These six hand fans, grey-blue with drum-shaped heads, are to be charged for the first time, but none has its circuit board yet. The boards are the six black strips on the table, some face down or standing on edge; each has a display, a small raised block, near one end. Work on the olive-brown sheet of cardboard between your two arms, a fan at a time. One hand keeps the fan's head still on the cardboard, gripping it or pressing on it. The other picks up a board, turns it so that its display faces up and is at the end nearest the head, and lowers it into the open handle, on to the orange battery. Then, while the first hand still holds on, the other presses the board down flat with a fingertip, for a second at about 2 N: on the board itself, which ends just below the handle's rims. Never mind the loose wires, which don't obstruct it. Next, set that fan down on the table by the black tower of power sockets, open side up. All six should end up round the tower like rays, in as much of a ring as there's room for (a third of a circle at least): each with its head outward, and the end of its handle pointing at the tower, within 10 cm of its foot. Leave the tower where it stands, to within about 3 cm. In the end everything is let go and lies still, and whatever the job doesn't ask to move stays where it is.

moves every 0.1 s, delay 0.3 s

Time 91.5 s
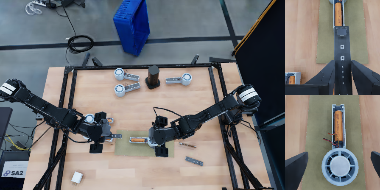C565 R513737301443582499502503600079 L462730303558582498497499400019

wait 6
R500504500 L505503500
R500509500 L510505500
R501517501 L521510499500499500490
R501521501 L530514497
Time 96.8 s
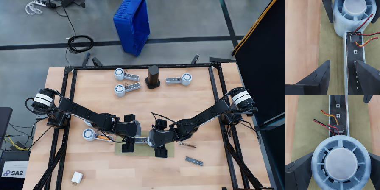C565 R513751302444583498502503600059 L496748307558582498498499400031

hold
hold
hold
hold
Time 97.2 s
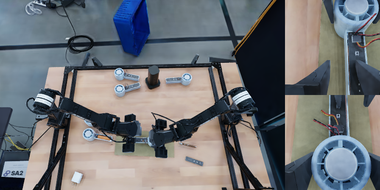C565 R513751302444583498502503600059 L496748307558581498498499400031

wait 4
L497496501
L494490500
L480486506501506502500
L469483509502512503500
R503492503500501500490 L452488516503520505500
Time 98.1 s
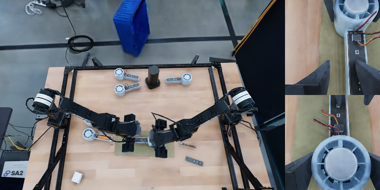C565 R513751302444583498502503600059 L494748307557582498498499400031

R506483507500503500490 L442492521503524507500
R516481523500509500490 L434494524502524505540
R524483535500515500490 L432493524500523503540
R535494550500521500490 L432493525498517500527
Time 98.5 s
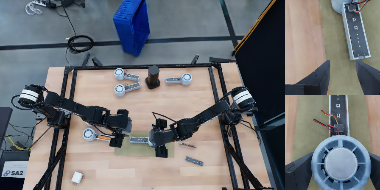C565 R514749302444583499503503600059 L480743312551586490479501402031

R541501558500525500490 L432492525497512498507
R544506563500526500490 L438493523497503495500
R544505562500526500490 L444493521497496493500
R544504561500526499490 L462495515498492493500
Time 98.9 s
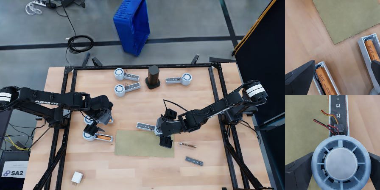C565 R524743317445583512525503597059 L452741321542587475453498412070

R542503560500526500490 L476496510499492495500
R534508548500520500490 L491497505500496497500
R527512537500515500490 L498498502
R514515519500508500490 L501498500
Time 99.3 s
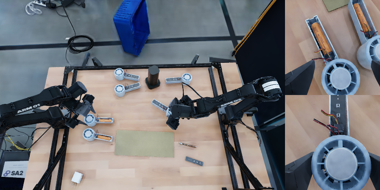C565 R542744342453582531559503581059 L432738328549583473456497410070

R506518509500504500490
R501516501 L501499501
R500512500 L502498501
R500506500500500500521 L501499501
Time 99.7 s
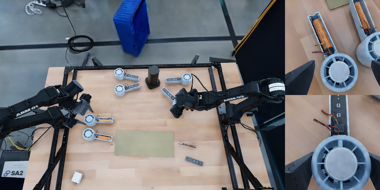C565 R550749354459582540573503569059 L430738328551582474459497409070

R501503500500500499521
R502503500499500499517
hold
hold
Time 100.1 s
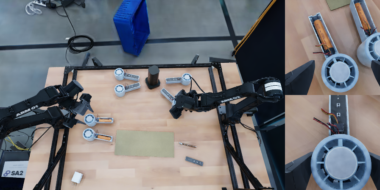C565 R550752355459582540573503568069 L431738329552582475459498409070

hold
hold
hold
hold
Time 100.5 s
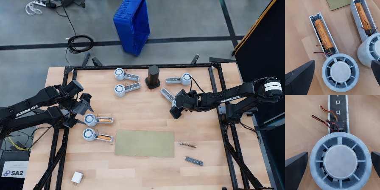C565 R550753355459582539573504568079 L431738329552582475459498409070

R500490500
R501480500
R500468499
R500462499
R503474487500497500500
R506488474500494500500
R513502454499489499465
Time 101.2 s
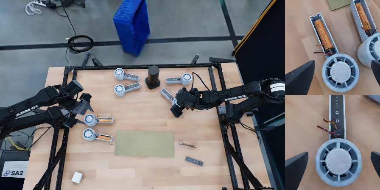C565 R551742354459583539573503569079 L431738329552582475459498409070

R517507440498485499465
R520510431499480499476
R519509429500478500494
R519509428500478500500
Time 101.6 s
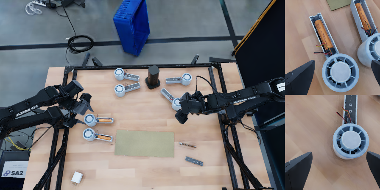C565 R554740341456583534565503576058 L431738329552582475459498409070

R519509429500478501500
R516507442501483501500
R513505454501488502500
R506502475500494501500
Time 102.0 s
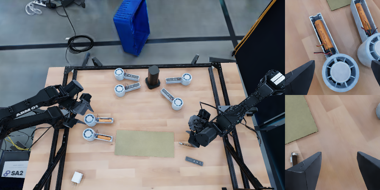C565 R563744313449584519539502592044 L431738329552582475459498409070

R502500489
R500500498
R500500498
hold
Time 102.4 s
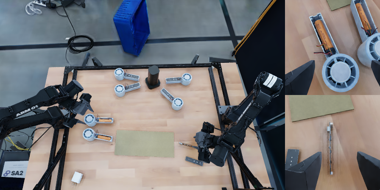C565 R567746298445583513525502597044 L431738329552582475459498409070

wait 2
R498502500
R497506500
R494511500
R492514500
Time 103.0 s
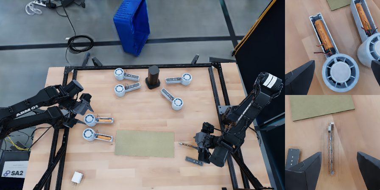C565 R567746298445583512525502597044 L431738329552582475459498409070

R492515500
R492514500
R496509504
R500504508
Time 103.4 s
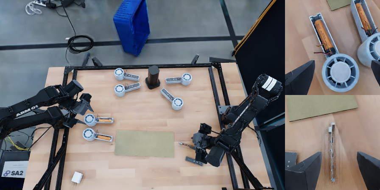C565 R564751298445583512525502597044 L431738329552582475459498409070

R503501513
R504500514
R503500512
R502500508
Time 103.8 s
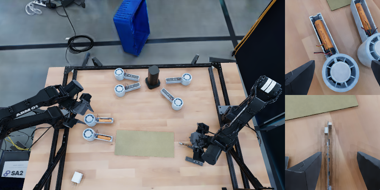C565 R563754300445583512525502597044 L431738329552582475459498409070

R500497502
R500495497
R499490491
R498487488
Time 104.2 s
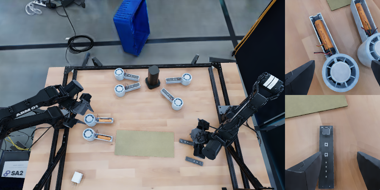C565 R565754304445583512525502597044 L431738329552582475459498409070

R498488490
R498491493
R499496496
R499499499
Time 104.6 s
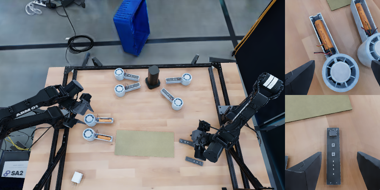C565 R564750301445583512524502597044 L431738329552582475459498409070

R500500499
hold
hold
hold
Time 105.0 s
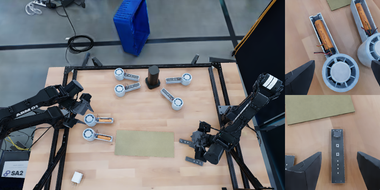C565 R564749300445583512525502597044 L431738329552582475459498409070

hold
R500503500 L500505500
R500507500 L500510500
R501513500 L500520500
R501517500 L500526500
R501518500 L500527501
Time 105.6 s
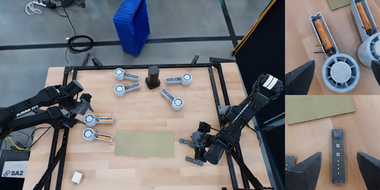C565 R564749299445583512525502597044 L431739329552582475459498409070

R501517500 L500525501
R500511500 L500516501
R500506501 L500508499
R501502501500499500463 L500502499500500500473
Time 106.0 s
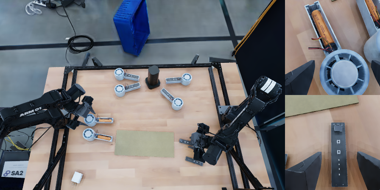C565 R564756299445583512525502597044 L431748329553581475458500409070

R501500500500499501463 L499501500500500500473
R501500500500500500476 L499501501500500500483
R500500500500500500489 L500501500500500500485
R500500500500500500489 L500501500500500500485
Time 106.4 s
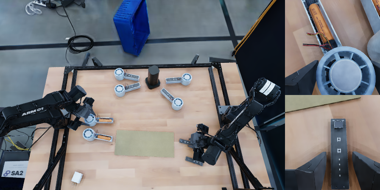C565 R564758300445583512524502597019 L431751329553581475458499409058

R500500500500500500489 L500500500500500500485
hold
hold
hold
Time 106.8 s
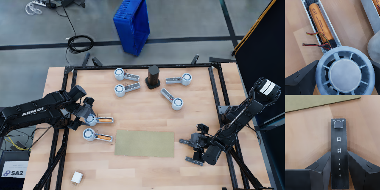C565 R564758299445583512524502597019 L431751329553581475458500409058

L500489500
L499479500
L506465497
L511458495
L528466488
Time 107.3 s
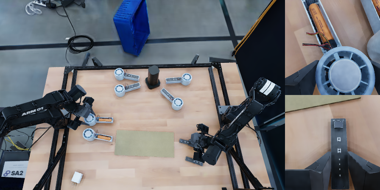C565 R564758299445583512524502597019 L431749329552582475459498409058

L541479482
L557492474
L566500471
L569504468
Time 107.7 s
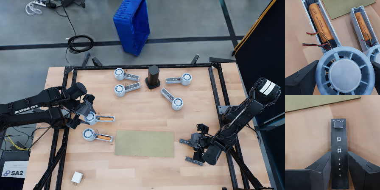C565 R564758299445583512524502597019 L441735325552582475458499409058

L569503469500500498490
R500497500 L568503468
R500494500 L568503468
R493482501 L558506473
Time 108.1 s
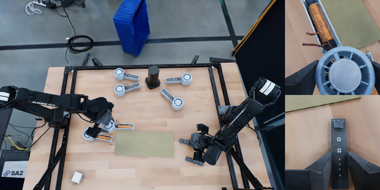C565 R564758299445583512524502597019 L463737315551582476458499409058

R486471500500501499490 L548510478
R474474502500501498490 L529517487
R466482502499501498490 L516521492
R458487502499499498490 L506522497
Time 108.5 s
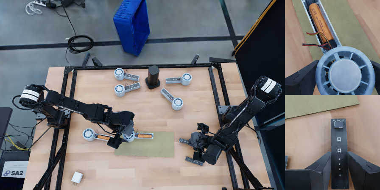C565 R563753300445583512525502597019 L488740304552582476458500409058

R454487501499497498490 L502520499
R452487502499495499490 L501511499
R452487502499494500490 L501504499
R453487502500492501490 L500502500
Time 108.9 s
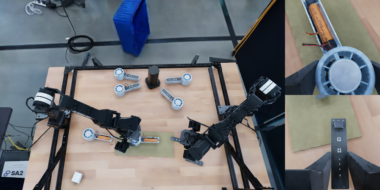C565 R548746300448585511525503597019 L494749301552582476458500409058

R452487502500490502490
R456489502501490503490
R461492502501491503490
R472506500501493502490
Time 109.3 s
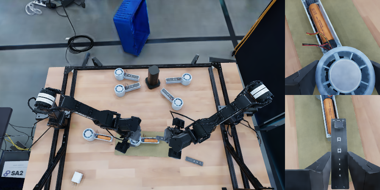C565 R529741301447585505516504599019 L494750301552582476458500409059

R480519500501495502490
R491519500
R497511500
R500504500
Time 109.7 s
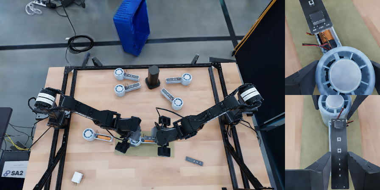C565 R515743302444583499504503600019 L494750301552582475458500409059

R500502499
hold
hold
hold
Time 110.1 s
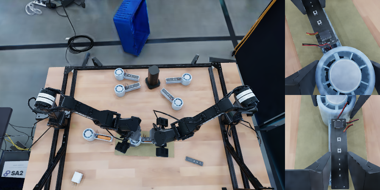C565 R514746302444583499503503600019 L494750301552582475458500409059

hold
R499499500
R498500500
R497501500
R497503500
R498505500
R499504499
R501505500
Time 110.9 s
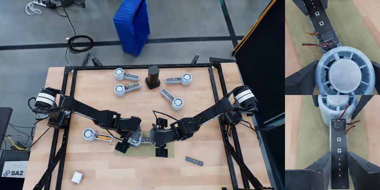C565 R513746302444583499503503600019 L494750301552582475458500409059

R501505501
R500502500
hold
hold
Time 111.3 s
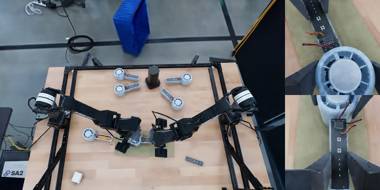C565 R513748302443582499503503600019 L494750301552582475458500409059

hold
R500500500500499500514
R500500500500499500513
R501501500500500500510
hold
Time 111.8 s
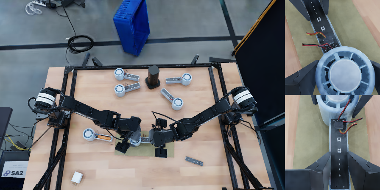C565 R513748302443582499503503600020 L494750301552582475458500409059

hold
hold
hold
hold
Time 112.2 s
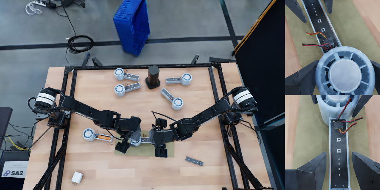C565 R513748302444583499503503600031 L494750301552582475458500409059

R499496499
R499494499
R497495494
R496498489
R496501489500500501500
R496503490
R498505495
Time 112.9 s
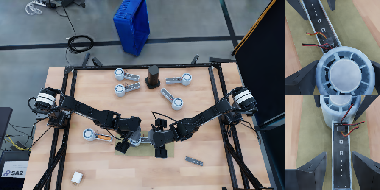C565 R512747300443582499503503600031 L494750301552582475458500409059

R499506498
R500505501
R500503501
hold
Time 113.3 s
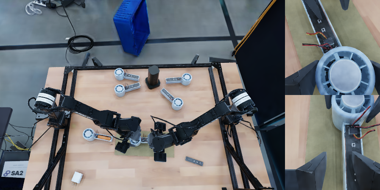C565 R511748297443582499502503600031 L494750301552582475458500409059

R501502500
R501502500
R501502501
hold
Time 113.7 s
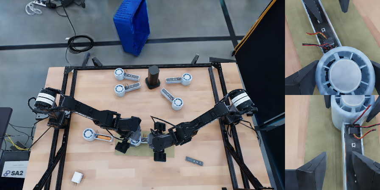C565 R511749297442582499502503600031 L494750301552582475458500409059

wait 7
R503496500501499500500
R505491499501498499500
R511488497505491496500
R515486495508483494500
R521492491513470489500
R525498489516462485500
R528501487516455484500 L499490504499498499490
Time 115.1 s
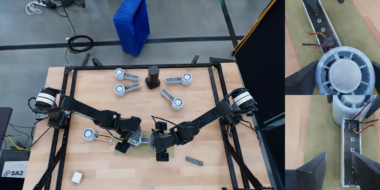C565 R515746297446584498495498600031 L494750301552582475458500409058

R530501487514451483500 L498481508499496499490
R531502487511449484509 L496474530500485499490
R531501487508449484509 L495470548500475499490
R531501487504450485505 L493484567500466499490
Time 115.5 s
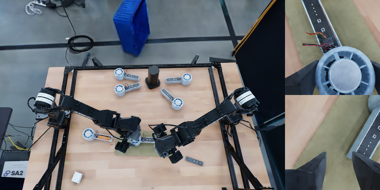C565 R525745294468594492442487581031 L494749302552582476459499409058

R531500487501450485500 L491498574500462499490
R531501487497450486500 L490508576500461499490
R531501486494450487500 L490510575500461498490
R531502487490453487500 L492513560500469498490
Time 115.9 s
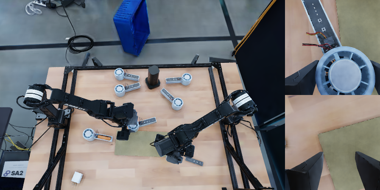C565 R537746289498599488403501522039 L491741323558582497494500400058

R531501487488454488500 L494514546501476499490
R531500487484455488500 L498512523501488499490
R531500487481455489500 L500511509500496499490
R527500489481463490500 L501507501
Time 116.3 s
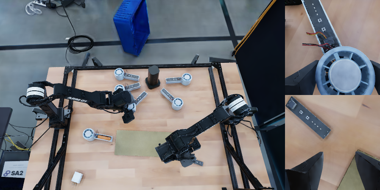C565 R549747284527595486412518456039 L486747350553581525541501409058

R524500490482469492500 L501503500
R516500492487479494500 L501500500500500500521
R509500495491486497500 L500499500500500500521
R503499497496494499500 L501499500500500500517
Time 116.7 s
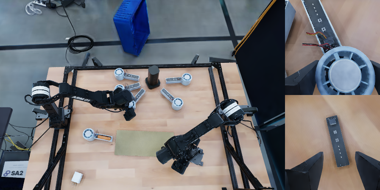C565 R562748278551584484457510410039 L486751354552580529548501412059

hold
R498499499 L501498500
R498499499
R498498499
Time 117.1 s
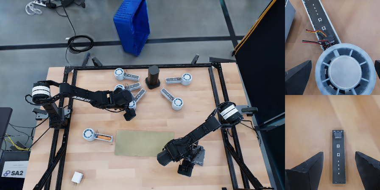C565 R565749277556581485469504405039 L486751354552580529548501412078

hold
hold
hold
hold
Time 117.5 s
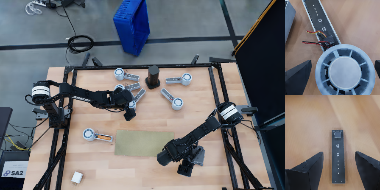C565 R564749277556581485469504405039 L486751354552580529548501412078

L500491500
L500480500
L499472499
L498470498
L487482489499503501500
L477493481499505502500
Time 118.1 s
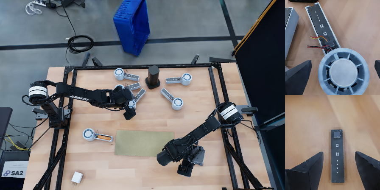C565 R564748277556581484469504405039 L486746354552580529548501412078

L462501467498509504500
L452501459498512505500
L445501454498515505500
L443501453498517506500
